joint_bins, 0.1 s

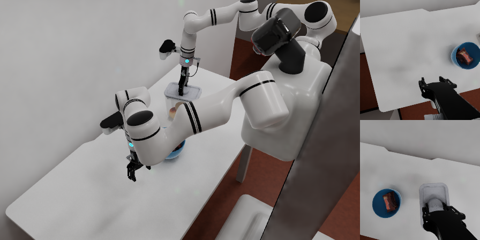R joints 73 92 45 45 79 -76 -161, 440 -145 175, 7 2 -100, 27 -96 0, 50. L joints -44 -68 -44 -83 -80 71 153, 322 300 153, -1 0 -100, -16 -99 0, 62. Camera -136 744 1006, 40 -60 -70, -83 -56 0

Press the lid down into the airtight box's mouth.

128 128 128 128 128 128 128 255 128 128 128 128 128 128 128 255
